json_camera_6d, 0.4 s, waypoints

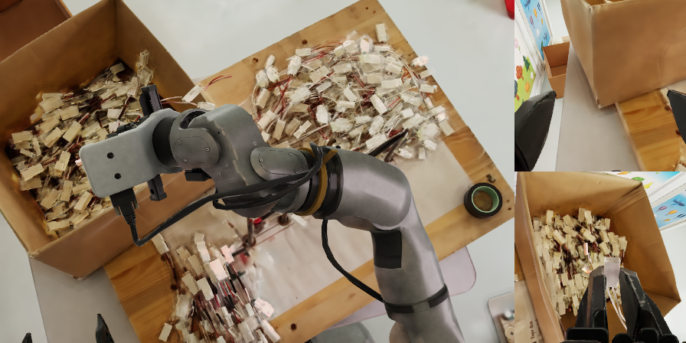R -157 -29 640, -72 0 70, -25 -93 -26, 10. L -232 195 700, -24 -79 57, 97 -25 6, 82. Camera 873, 0 -29 -96
{"right": {"position": [-0.157, -0.029, 0.640], "rotation": [-0.652, 0.356, -0.669, -0.248, -0.935, -0.255], "gripper": 0.010}, "left": {"position": [-0.232, 0.195, 0.700], "rotation": [-0.095, -0.565, -0.820, 0.965, -0.253, 0.063], "gripper": 0.082}}

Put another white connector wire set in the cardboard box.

{"right": {"position": [-0.208, -0.024, 0.643], "rotation": [-0.576, 0.431, -0.695, -0.278, -0.902, -0.329], "gripper": 0.000}, "left": {"position": [-0.232, 0.195, 0.700], "rotation": [-0.095, -0.565, -0.820, 0.965, -0.254, 0.063], "gripper": 0.082}}
